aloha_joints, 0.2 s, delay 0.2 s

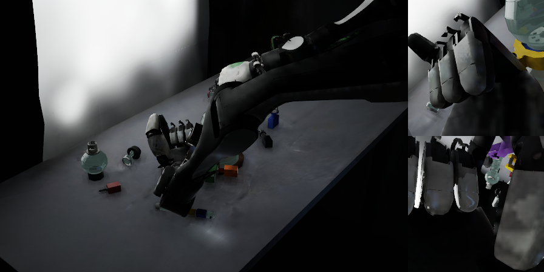R joints -31 -77 70 -102 -20 39, 490 -57 62, -15 48 -86, -94 -34 -2, 16, tips 44 94 67, 45 52 72, 27 74 5, 40 74 -9, 51 73 -27. L joints 64 -87 109 -158 64 14, 534 190 145, 94 15 32, 28 -86 -43, 20, tips 36 -96 68, 35 -50 69, 12 -75 5, 24 -76 -10, 38 -77 -26. Camera -248 942 737, 56 -66 -51, -76 -65 0
[1.112, -1.526, 1.898, -2.761, 1.120, 0.240, 0.21, 0.036, -0.096, 0.068, 0.035, -0.050, 0.069, 0.012, -0.075, 0.005, 0.024, -0.076, -0.010, 0.038, -0.077, -0.026, -0.536, -1.340, 1.229, -1.774, -0.342, 0.683, 0.16, 0.044, 0.094, 0.067, 0.045, 0.052, 0.072, 0.027, 0.074, 0.005, 0.040, 0.074, -0.009, 0.051, 0.073, -0.027]

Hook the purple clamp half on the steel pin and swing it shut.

[1.112, -1.526, 1.898, -2.761, 1.120, 0.240, 0.27, 0.036, -0.095, 0.068, 0.035, -0.050, 0.069, 0.012, -0.075, 0.005, 0.024, -0.076, -0.010, 0.038, -0.077, -0.026, -0.543, -1.334, 1.216, -1.814, -0.339, 0.723, 0.00, 0.044, 0.094, 0.067, 0.045, 0.052, 0.072, 0.027, 0.074, 0.005, 0.040, 0.074, -0.009, 0.051, 0.073, -0.027]
